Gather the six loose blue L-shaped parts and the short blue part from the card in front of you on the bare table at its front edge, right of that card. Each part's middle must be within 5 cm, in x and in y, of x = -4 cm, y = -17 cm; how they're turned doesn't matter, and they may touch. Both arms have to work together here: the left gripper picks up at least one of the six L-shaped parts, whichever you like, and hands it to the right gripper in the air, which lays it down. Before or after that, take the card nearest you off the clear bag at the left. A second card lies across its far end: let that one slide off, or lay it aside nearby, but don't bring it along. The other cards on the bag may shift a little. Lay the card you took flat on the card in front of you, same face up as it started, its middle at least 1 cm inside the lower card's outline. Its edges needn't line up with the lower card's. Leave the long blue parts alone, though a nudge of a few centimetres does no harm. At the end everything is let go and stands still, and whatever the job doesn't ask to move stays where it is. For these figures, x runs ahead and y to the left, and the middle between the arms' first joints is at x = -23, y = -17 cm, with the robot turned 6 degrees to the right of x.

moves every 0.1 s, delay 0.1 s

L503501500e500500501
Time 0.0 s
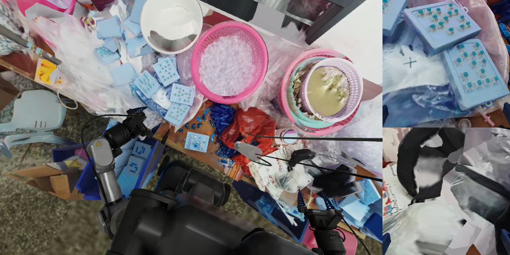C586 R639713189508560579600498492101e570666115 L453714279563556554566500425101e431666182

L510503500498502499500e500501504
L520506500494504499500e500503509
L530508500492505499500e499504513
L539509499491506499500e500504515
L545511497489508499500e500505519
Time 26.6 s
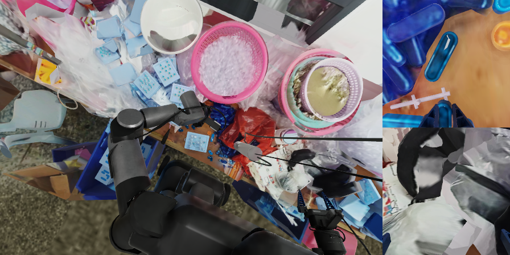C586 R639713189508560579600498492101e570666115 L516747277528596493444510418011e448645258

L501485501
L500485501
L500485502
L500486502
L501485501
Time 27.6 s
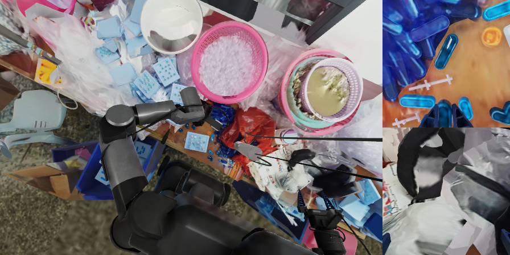C586 R639713189508560579600498492101e570666115 L516735277528596493444510418011e444639260

hold
L500500498e501501500
L501502492499499501490e502503499
L502505483498498503490e504506499
L504507474497498504490e506509498
L505508466496498504490e506511497
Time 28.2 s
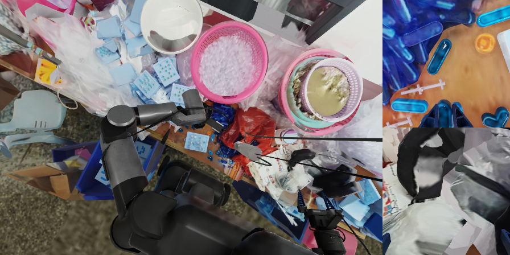C586 R639713189508560579600498492101e570666115 L516736273526596492446507416011e444640260

L505508462496496504490e507513495
L506507459497495505490e508515494
L508506456497495505490e509517493
L510503455498494504490e510517492
L510501457499493503490e509517491
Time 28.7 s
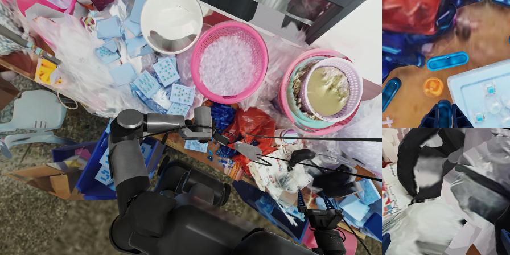C586 R639713189508560579600498492101e570666115 L520739254519598489456499410011e448647257

L511498458499492502490e509517491
L512496460500491501490e510517490
L514493463501490499490e510516489
L515490465501489498490e509516489
L514489468500489498490e509515489
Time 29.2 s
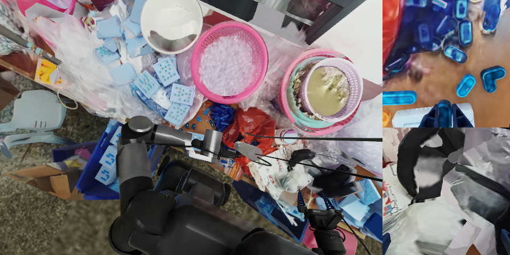C586 R639713189508560579600498492101e570666115 L526736236519598493474498404011e453655253

L514488472500490497490e509513490
L513488477500490496490e507511490
L512488480500490496490e506510491
L509489484500492497490e506508493
L507492488500495497490e504506495
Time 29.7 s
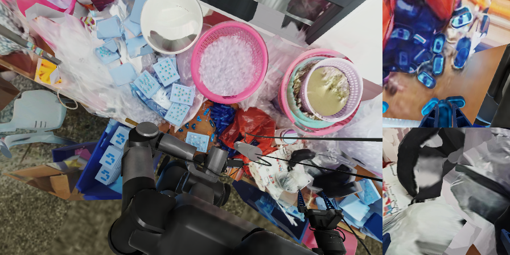C586 R639713189508560579600498492101e570666115 L533730224525597498493500400011e457661248

L504495493500497498490e502504496
L501498496e502502498
L501500498
hold
hold
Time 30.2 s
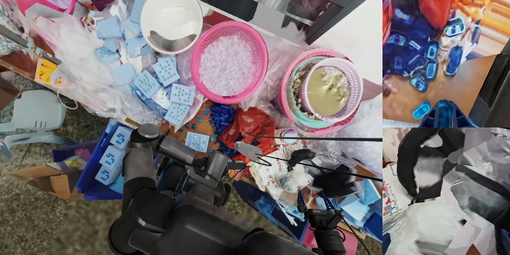C586 R639713189508560579600498492101e570666115 L534728222527596499497500400011e458662247

hold
L500506500
L500511500
L499514499e504493509
L499514499e506490512
L498514502
L498514501
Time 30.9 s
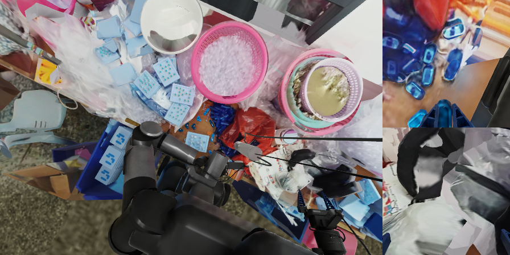C586 R639713189508560579600498492101e570666115 L535734221528596499497500400011e459660249

L499514501
L499514499e505496505
L499514499e506495506
L498513501
L498514501
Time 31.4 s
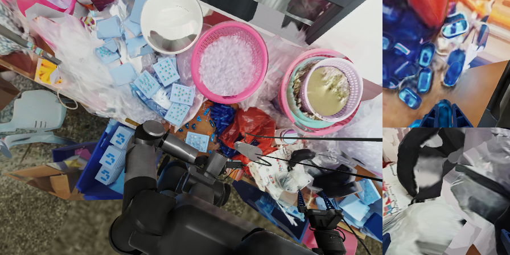C586 R639713189508560579600498492101e570666115 L535741222527596499497500400011e460660250

L500514500
L499513499
L499512499
L499509499e504500501
L500507499e504499502
